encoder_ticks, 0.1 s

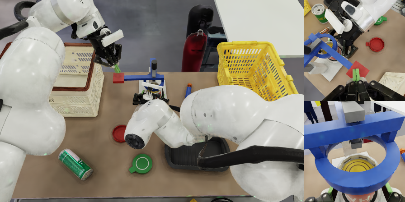R joints 46 28 -2 -115 -98 130 141, 588 -35 51, 88 -21 -44, -23 -97 0, 88. L joints -42 40 44 -67 -53 74 131, 588 111 211, -40 -41 -82, -72 69 1, 0. Camera -10 -4 864, 57 -2 -82, -2 -100 2
2570,2367,2024,744,929,3523,3651,88,1566,2503,2553,1287,1443,2895,3534,0

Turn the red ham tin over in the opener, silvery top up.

2570,2367,2024,745,930,3523,3651,84,1566,2503,2553,1288,1443,2894,3534,40
